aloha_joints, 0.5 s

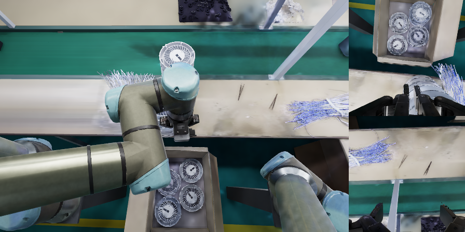R joints 44 -127 112 -95 -71 -40, 368 -526 513, 45 1 -89, 4 100 3, 88. L joints 15 -82 105 -114 -90 -79, 266 -11 273, 0 0 -100, -9 100 0, 10. Camera 77 -3 867, 36 2 -93, 1 -100 -1
[0.262, -1.423, 1.828, -1.997, -1.572, -1.381, 0.12, 0.763, -2.215, 1.950, -1.651, -1.238, -0.693, 1.00]

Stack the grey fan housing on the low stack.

[0.103, -0.946, 1.851, -2.489, -1.573, -1.495, 0.11, 0.763, -2.215, 1.950, -1.651, -1.238, -0.693, 1.00]
